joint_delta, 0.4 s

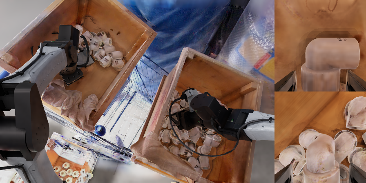R joints 55 121 68 1 3 34, 291 8 -9, 39 48 -79, 42 -85 -31, 68. L joints -2 118 86 -42 -21 52, 445 442 46, 26 34 -90, -72 -55 -42, 60. Camera 62 178 704, 42 -1 -91, -1 -100 1

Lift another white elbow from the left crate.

R500500500500500500501 L499499499503495500476
